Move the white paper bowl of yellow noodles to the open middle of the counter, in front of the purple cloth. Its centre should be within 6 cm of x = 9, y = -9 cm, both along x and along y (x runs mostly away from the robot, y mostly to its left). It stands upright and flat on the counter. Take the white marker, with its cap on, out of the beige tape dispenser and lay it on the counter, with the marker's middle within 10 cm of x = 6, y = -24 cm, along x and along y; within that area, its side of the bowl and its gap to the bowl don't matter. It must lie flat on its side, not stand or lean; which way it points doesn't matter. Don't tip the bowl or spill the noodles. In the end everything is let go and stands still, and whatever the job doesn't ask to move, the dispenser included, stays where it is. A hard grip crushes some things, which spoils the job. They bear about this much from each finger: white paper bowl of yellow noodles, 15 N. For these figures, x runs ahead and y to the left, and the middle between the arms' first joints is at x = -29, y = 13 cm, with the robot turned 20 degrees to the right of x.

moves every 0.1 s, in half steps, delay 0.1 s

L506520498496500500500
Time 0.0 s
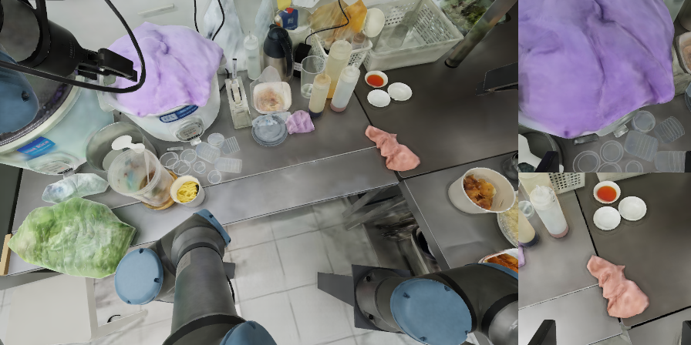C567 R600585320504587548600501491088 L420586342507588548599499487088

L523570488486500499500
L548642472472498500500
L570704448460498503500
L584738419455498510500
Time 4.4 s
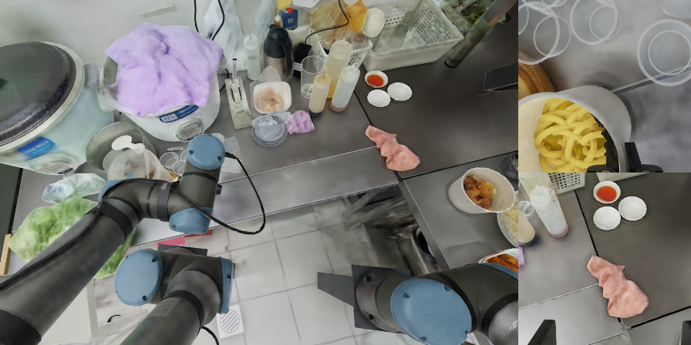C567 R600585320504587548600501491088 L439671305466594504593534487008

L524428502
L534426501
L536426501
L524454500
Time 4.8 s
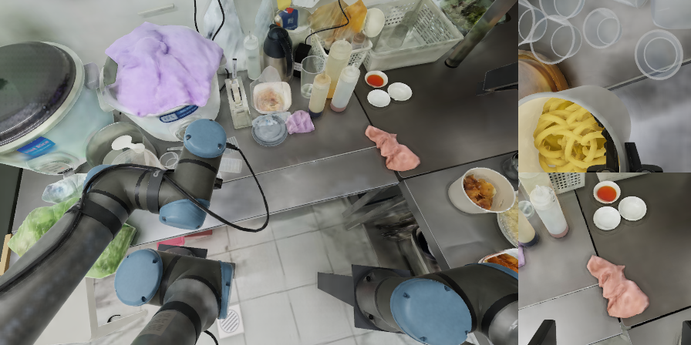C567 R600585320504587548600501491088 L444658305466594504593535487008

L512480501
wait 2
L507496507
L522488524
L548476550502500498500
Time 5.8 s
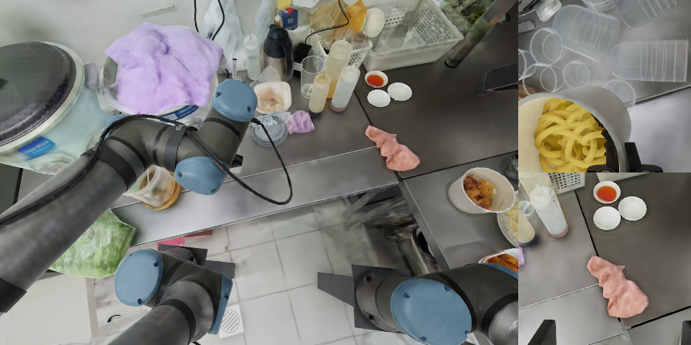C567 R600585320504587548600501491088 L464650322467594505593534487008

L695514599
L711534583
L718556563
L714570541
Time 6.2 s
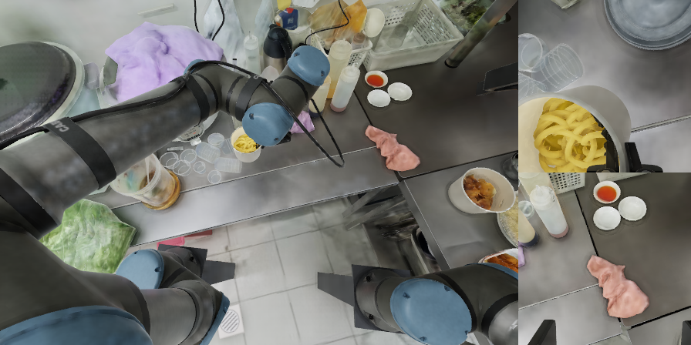C567 R600585320504587548600501491088 L501654338467594504593533487008

L698578518
L669576500500500502500
L628566492
L580544492
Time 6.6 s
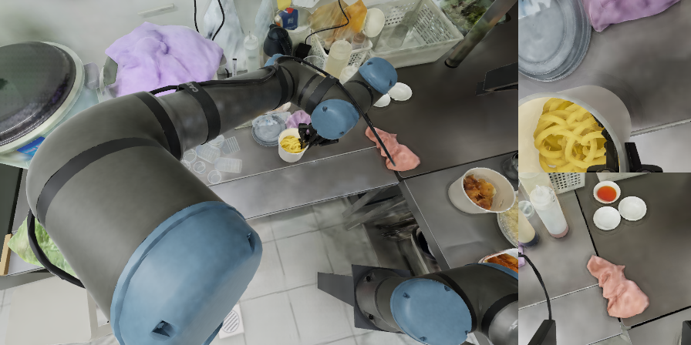C567 R600585320504587548600501491088 L532667340467594505593534487008

L536520495
L510504497
hold
hold
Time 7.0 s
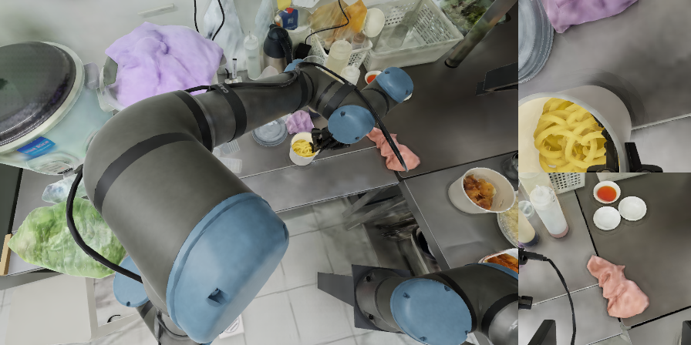C567 R600585320504587548600501491088 L537670340467594505593534487008

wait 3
L502508500500500494500
L504524500496498480500
L506534500495500466500
L504526502495500466500
L502512500498502480500
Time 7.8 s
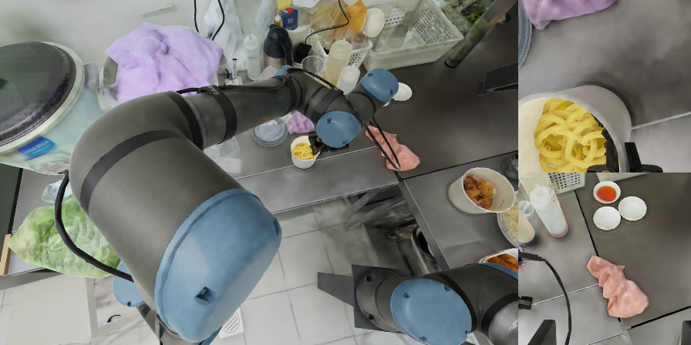C567 R600585320504587548600501491088 L538675339482598502597518486008

hold
hold
hold
hold
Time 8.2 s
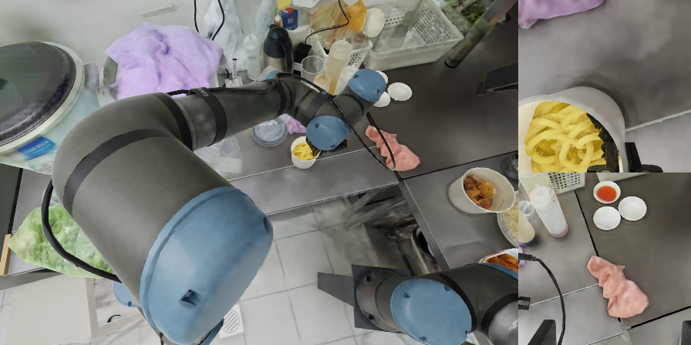C567 R600585320504587548600501491088 L538675339485599502598515486008

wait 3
L500498502500500500513
L500496502500500500513
L500494500500500500513
L502490500
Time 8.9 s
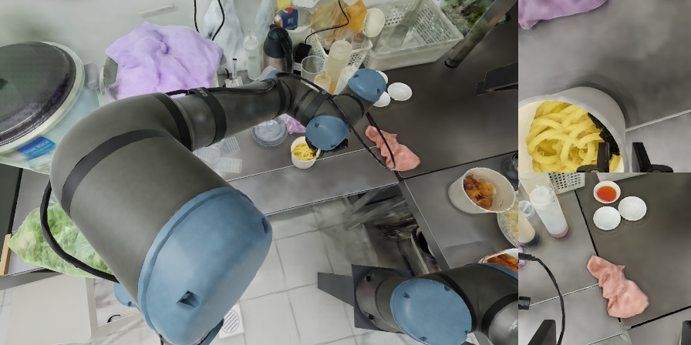C567 R600585320504587548600501491088 L538675339485599502598515486021

L500480500
L498472498
L496466498
L494466498
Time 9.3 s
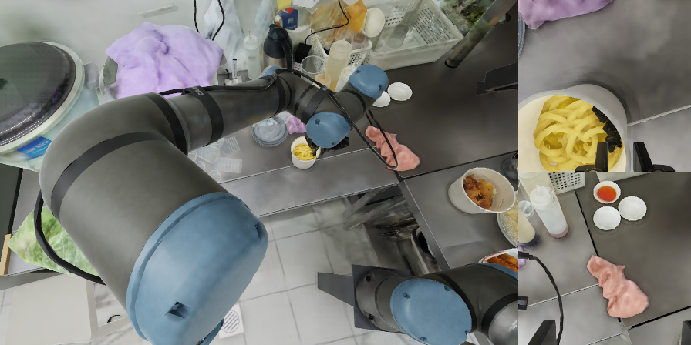C567 R600585320504587548600501491088 L537671339485599502598515486021

L494466498
L494466498
L498474498
L490478499
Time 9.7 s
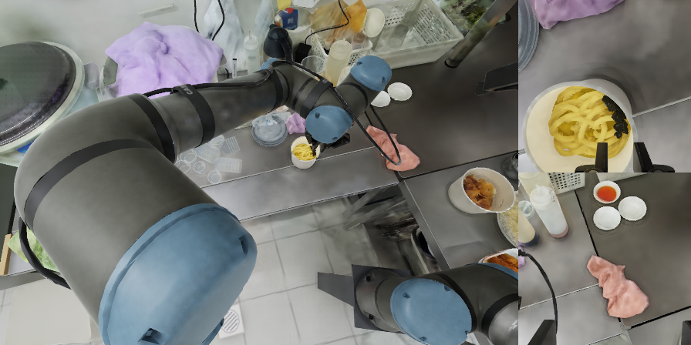C567 R600585320504587548600501491088 L536665339485599502598515486021

L482482495502500498500
L473480494
L471482494
L473482494
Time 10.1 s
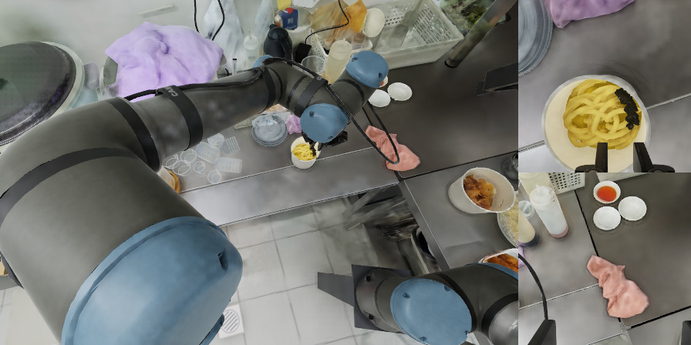C567 R600585320504587548600501491088 L533662338486599503598515486021

L471482494502498500500
L473482492
L475484494
R500500500500500500493 L475484494500500498500
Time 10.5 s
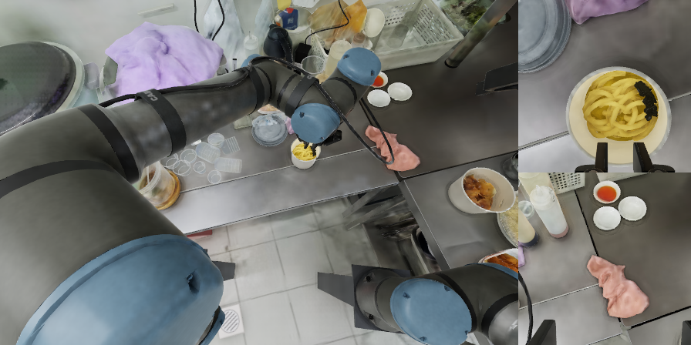C567 R600585320504587548600501491088 L528658337486599504598514487021

R500500500500500500493 L473484494
R500500500500500500494 L473482494502500498500
L475482494
L473482494
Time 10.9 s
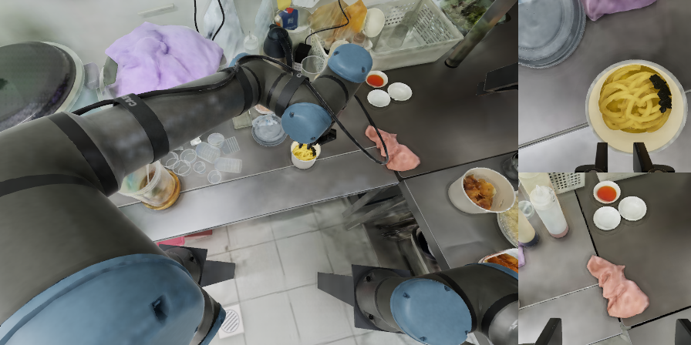C567 R600585320504587548600501491081 L523655336487599505598514487021

L471482494500500498500
L471482494
L475484494
R500500500500500500493 L477482494502500498500
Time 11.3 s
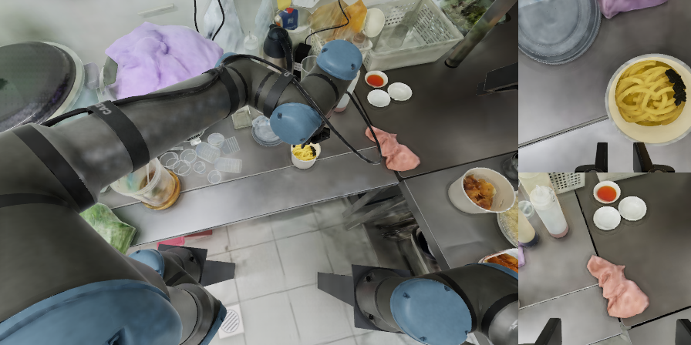C567 R600585320504587548600501491081 L518652335488599505598513487021

R500500500500500500493 L475484492
R500500500500500500493 L473482494
L473482494
L471482494
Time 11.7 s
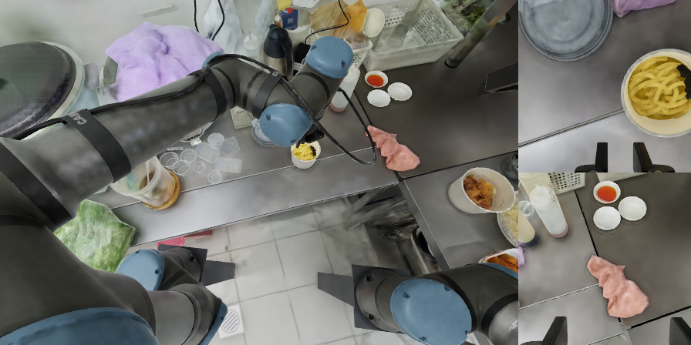C567 R600585320504587548600501491074 L514649334489599506598512487021

L473482492502500498500
L473482494
L475484494
R500500500500500500493 L476484496
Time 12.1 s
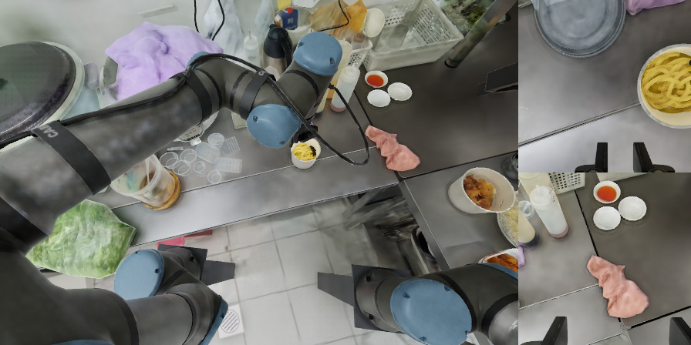C567 R600585320504587548600501491074 L509645333490599507599511487022

R500500500500500500493 L475484492
R500500500500500500493 L473482492502500498500
L473482492
L473482494
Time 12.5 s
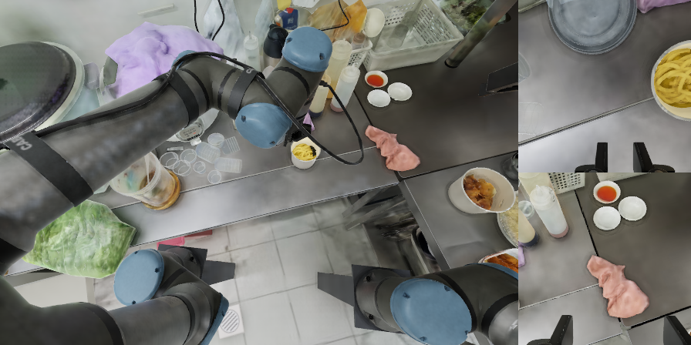C567 R600585320504587548600501491067 L504642332491599508599510487022

L473482494
L471484494500500498500
L475484494
R500500500500500500493 L475484494
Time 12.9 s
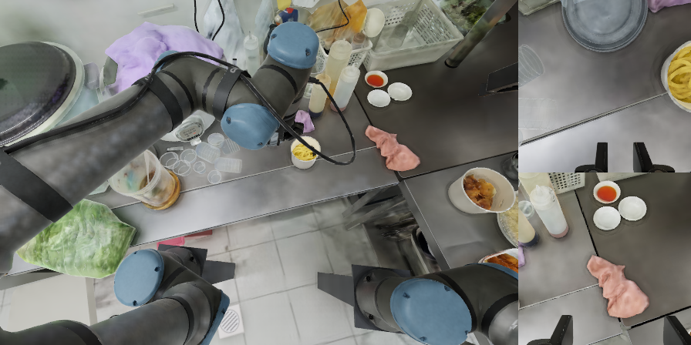C567 R600585320504587548600501491067 L500639331492599508599509487022

R500500500500500500493 L475484492
R500500500500500500493 L473484492502500498500
L473482492
L473482494
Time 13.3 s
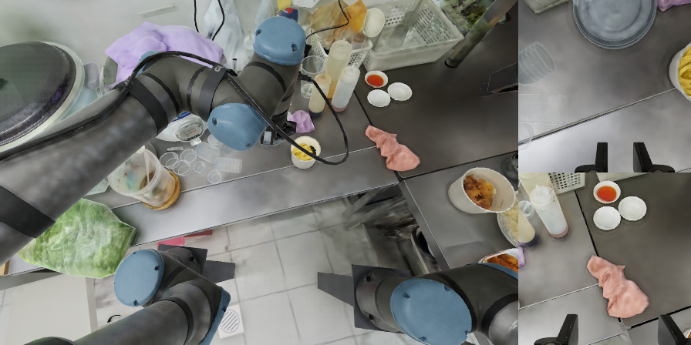C567 R600585320504587548600501491060 L495636330493599509599509487022

L473482494
L473484494500500498500
L475484494
R500500500500500500493 L475484494
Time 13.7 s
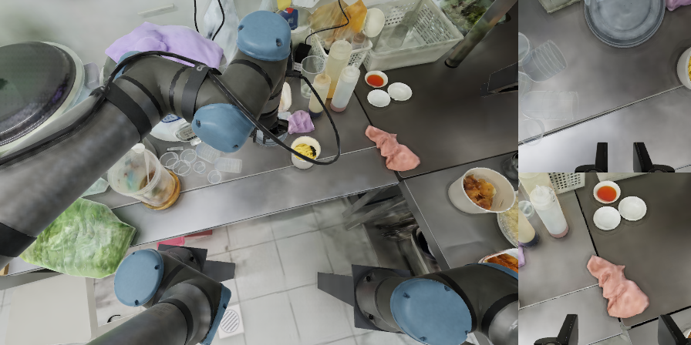C567 R600585320504587548600501491060 L490632329493599509599508487022

R500500500500500500493 L475484492502500500500
R500500500500500500493 L473482492
L473482492
L473482494500500498500
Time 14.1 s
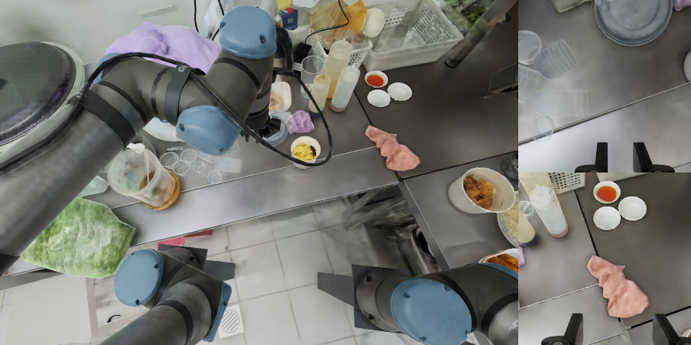C567 R600585320504587548600501491053 L486629328494599510599508487022

L473482494
L473482494
L475484494502500498500
R500500500500500500493 L475484494
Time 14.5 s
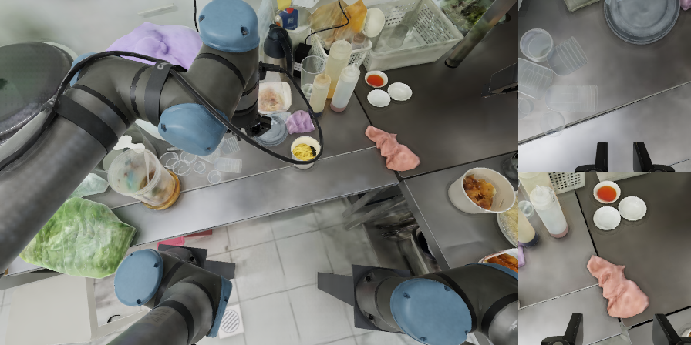C567 R600585320504587548600501491053 L481626327495599511599507487022

R500500500500500500493 L475484494
R500500500500500500493 L475484494
L473482494
L473480494502500498500
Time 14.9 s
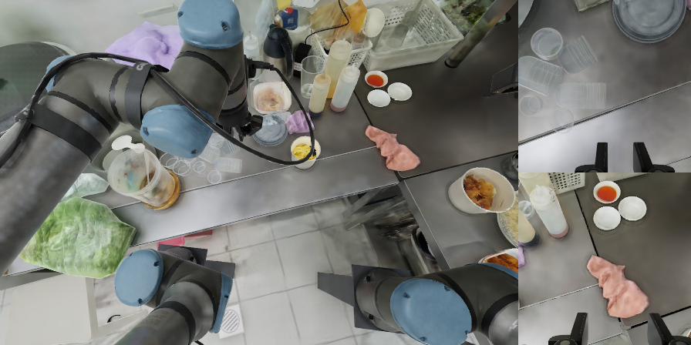C567 R600585320504587548600501491046 L476623326495599512599506487022

L473480494
L475482494
L477486494
R500500500500500500493 L475484494500500498500
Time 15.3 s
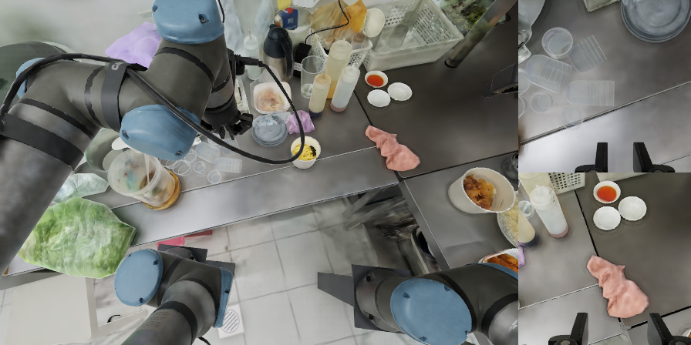C567 R600585320504587548600501491046 L472620325496599512599505488022

R500500500500500500493 L476482496
R500500500500500500493 L473480494
L475480494502500498500
L473480494
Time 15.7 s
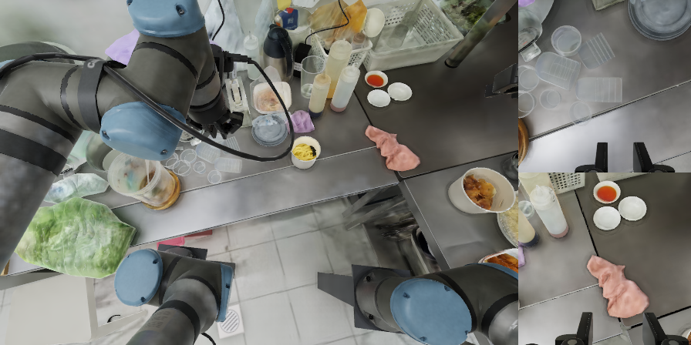C567 R600585320504587548600501491039 L467616324497599513599504488022

L474480496
L473484494
L476482496502500498500
R500500500500500500493 L475482494
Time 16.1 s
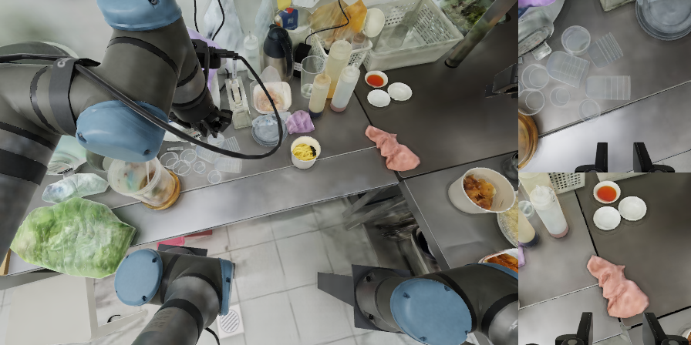C567 R600585320504587548600501491039 L462613323498599514599504488022

R500500500500500500493 L475482494
R500500500500500500493 L475482492
L476480496502500498500
L474480496
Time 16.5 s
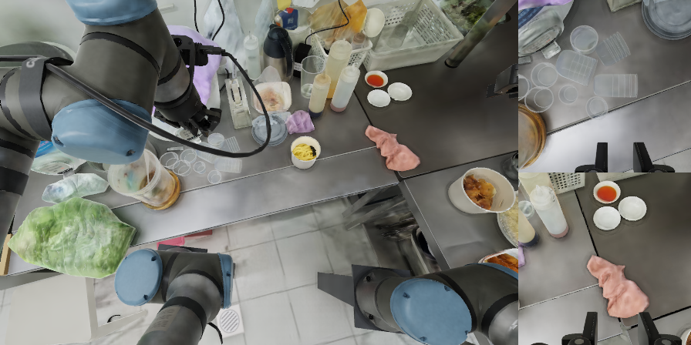C567 R600585320504587548600501491032 L458610322499599515599503488022

L473480494
L473482494
L477482494500500498500
L478484496
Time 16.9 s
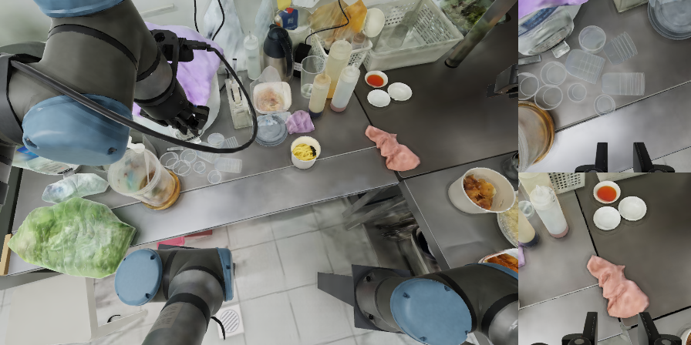C567 R600585320504587548600501491032 L453607321500599515599502488022

L482484495
L482486497502500498500
L484488497
L484488497
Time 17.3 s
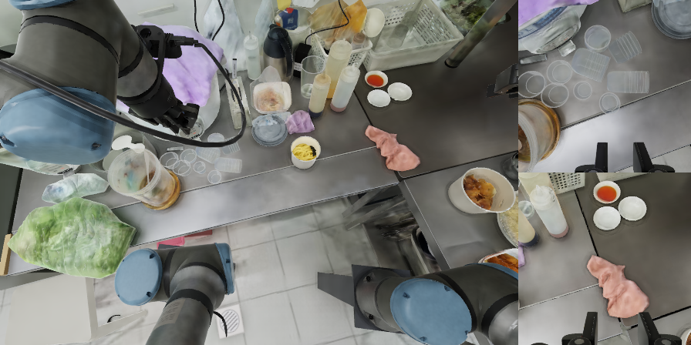C567 R600585320504587548600501491032 L449604320501599516599501488022

L488490497
L490490497
L490492497
L490492499
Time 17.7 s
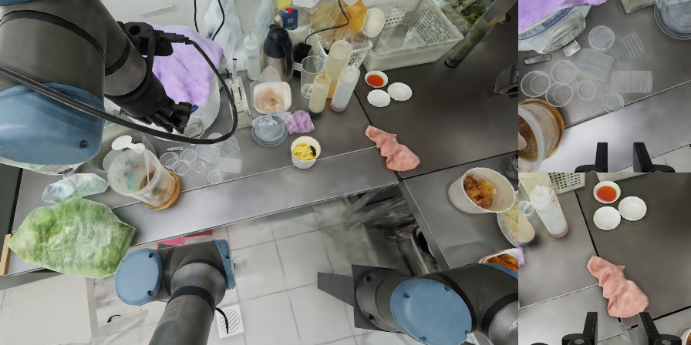C567 R600585320504587548600501491032 L447603319501599516599501488022

L492492499
L494494498
L494494498
L494494498
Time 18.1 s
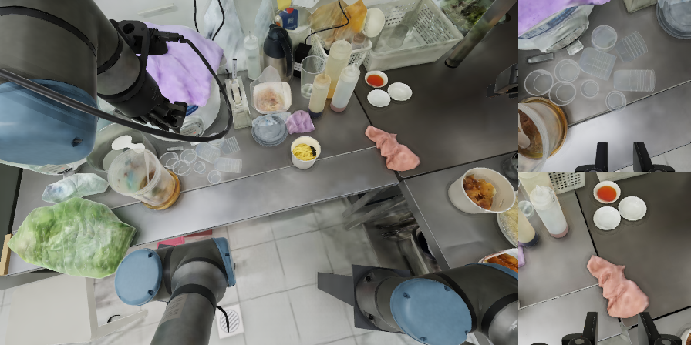C567 R600585320504587548600501491032 L446602319501599516599501488022

L494494498502500498500
L496496498
L496496500
L496498500
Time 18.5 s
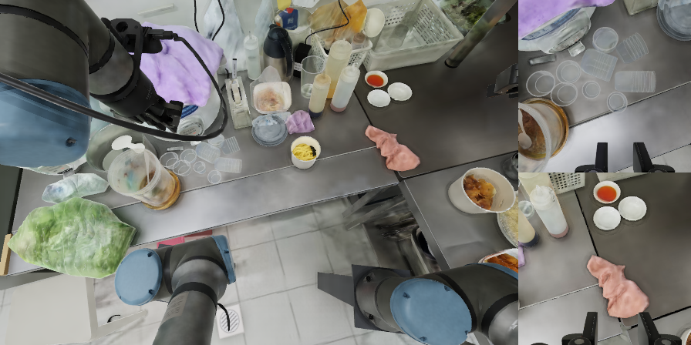C567 R600585320504587548600501491032 L445601319502599517599500488022

L496498500
L496496498
L496496498
L496494498
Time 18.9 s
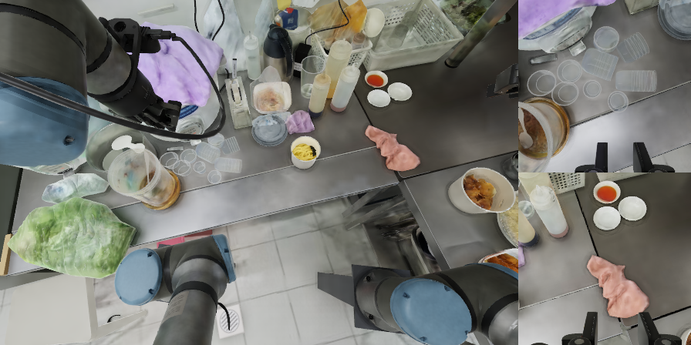C567 R600585320504587548600501491032 L444600319502599517599500488022

L496496500
L496496500
L496496500
L498496498
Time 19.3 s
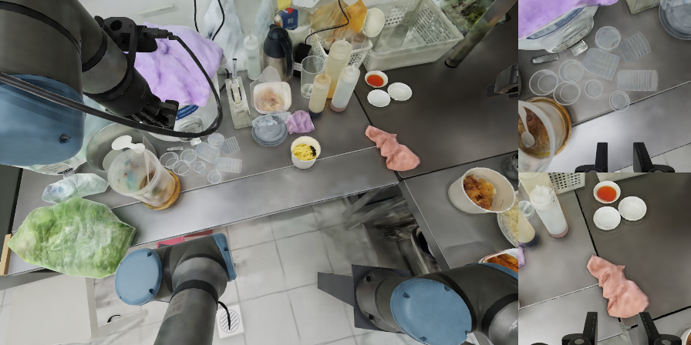C567 R600585320504587548600501491032 L443600319502599517599500488022

hold
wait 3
R496500506
R486498525502498502500
R470496555504496504500
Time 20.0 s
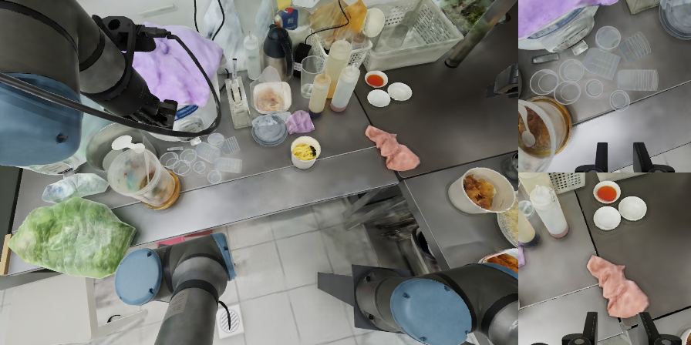C567 R600585322504587549600501491032 L443599318502599517599500488022

R453496586507494507500
R433498612509490509500
R417502633511488511500
R400508649513486513500
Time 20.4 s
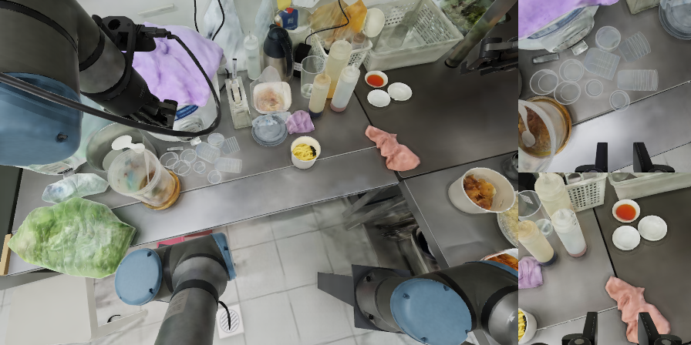C567 R589585340496585553600507496032 L443600319502599517599500488022

R385518660513486515500
R369528667513484517500
R355538668513482517500
R345552665514482519500
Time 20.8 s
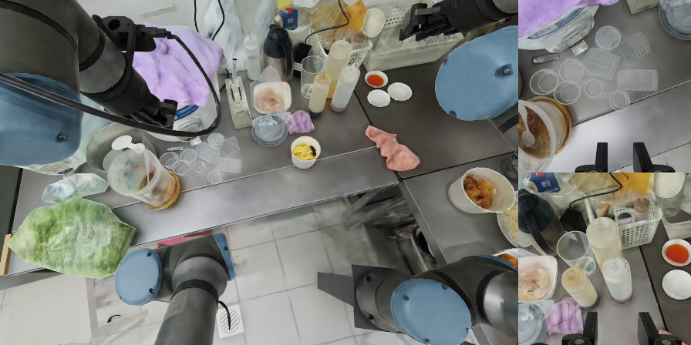C567 R567589369483579559598516507032 L443600319502599517599500488022

R334564658514480519500
R329578646514480519500
R326588631514480519500
R329598612514480519500
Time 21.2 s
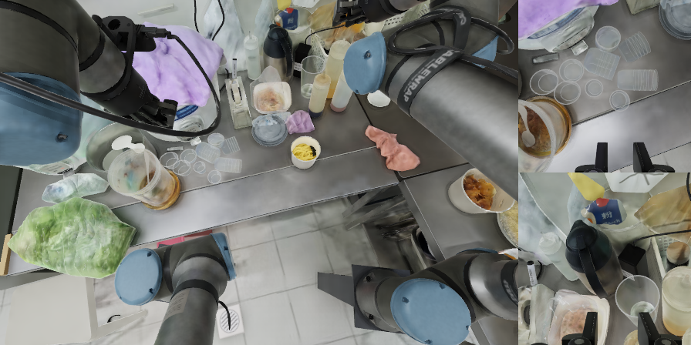C567 R536602396466570563594527521032 L443600319502599517599500488022

R335604594512480519500
R342608575511480517500
R352610556509480517500
R367606539509482515500
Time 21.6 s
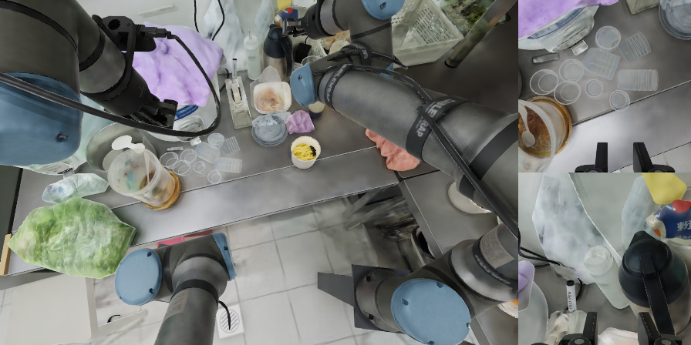C567 R507621411451561563587535535032 L443600319502599517599500488022

R386600525507484513500
R403588516507486511500
R422572508507488509500
R442554503505492508500
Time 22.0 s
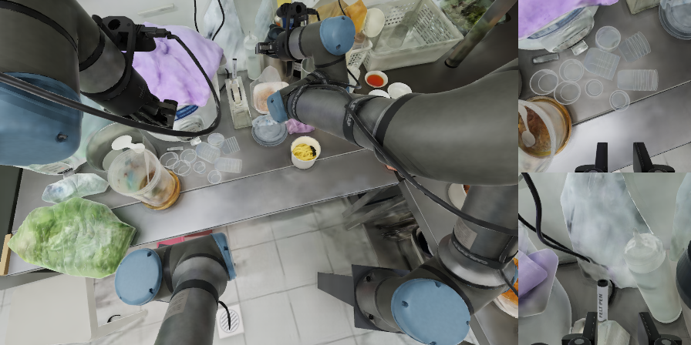C567 R489637415441553560580539544032 L443600319502599517599500488022

R466534501502496504500
R484516499
R496506500
hold
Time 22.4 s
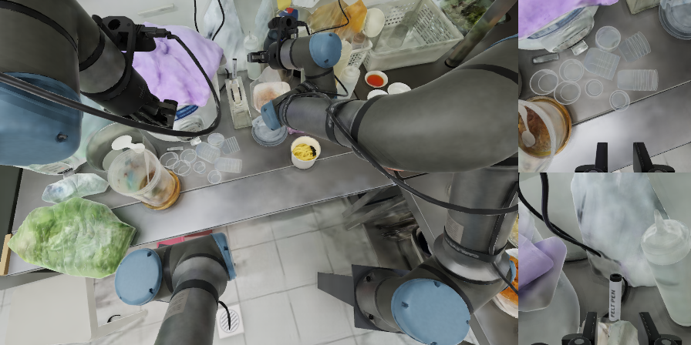C567 R485641415439552560579540546032 L443600319502599517599500488022

hold
hold
R487512515
R454540548502504502500
R413580585502506502500
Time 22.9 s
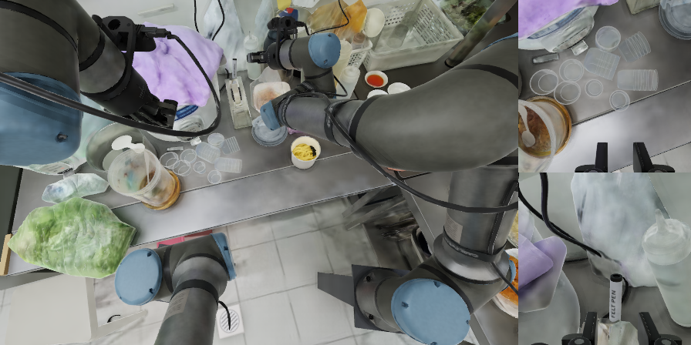C567 R482643418439552560579540546032 L443600319502599517599500488022

R390610601504510502500
R395616591504508502500
R425590560502506502500
R464546527
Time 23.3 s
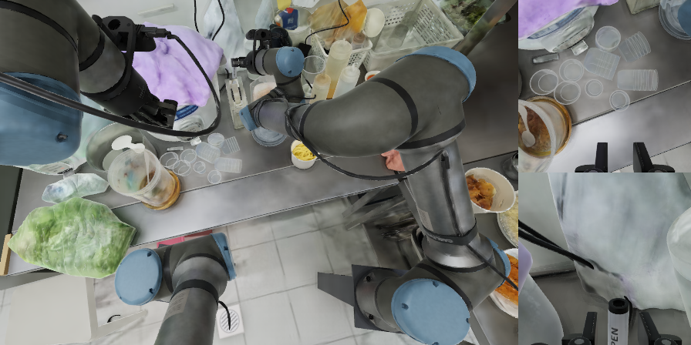C567 R464662434441549564581540543032 L443600319502599517599500488022

R490512505
hold
hold
hold
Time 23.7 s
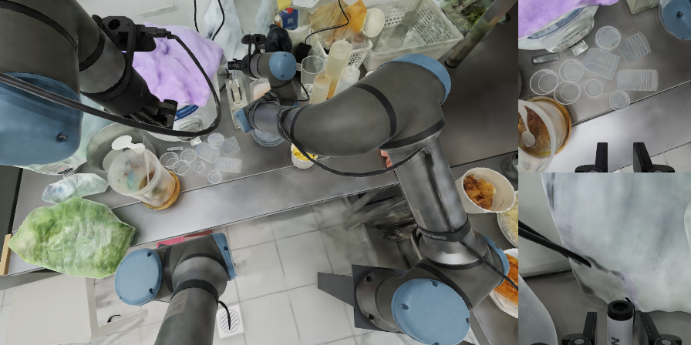C567 R463664434441549564581541543032 L443600319502599517599500488022

hold
R500498500500500500469
R500498500500500500469
R500498500500500500469
R500498500500500500484
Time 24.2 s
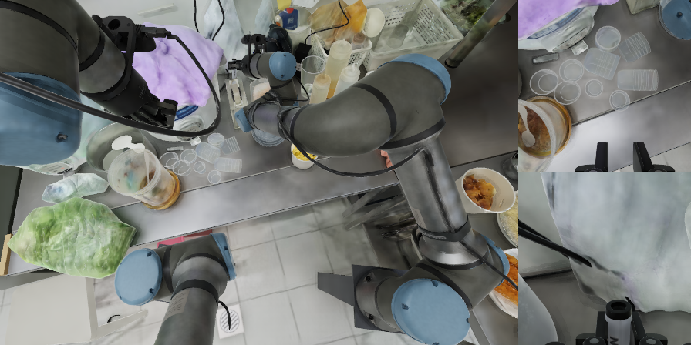C567 R463664434441549564581541543017 L443600319502599517599500488022

R500500500500500500484
R500500500500500500484
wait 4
R503486510500502500490
R506470520500504498490
R508456525502508496490
R510452525505510492490
R508450519509512491490
